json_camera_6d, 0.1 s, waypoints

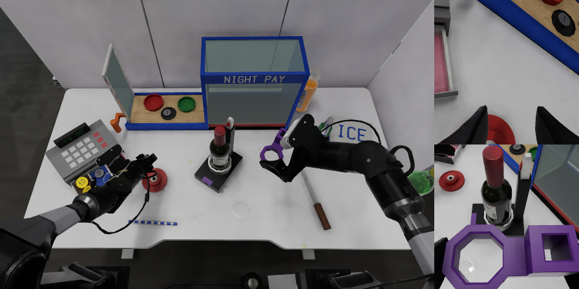R 137 11 645, -62 -7 78, 57 -73 39, 88. L -227 54 831, 5 -27 96, 81 -56 -20, 38. Camera 855, -1 -47 -88
{"right": {"position": [0.137, 0.011, 0.645], "rotation": [-0.538, -0.683, -0.494, 0.566, -0.727, 0.388], "gripper": 0.088}, "left": {"position": [-0.227, 0.054, 0.831], "rotation": [-0.588, -0.785, -0.195, 0.808, -0.555, -0.199], "gripper": 0.038}}

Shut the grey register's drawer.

{"right": {"position": [0.137, 0.011, 0.645], "rotation": [-0.542, -0.682, -0.490, 0.567, -0.728, 0.386], "gripper": 0.081}, "left": {"position": [-0.308, 0.100, 0.815], "rotation": [-0.491, -0.763, -0.421, 0.788, -0.595, 0.158], "gripper": 0.040}}
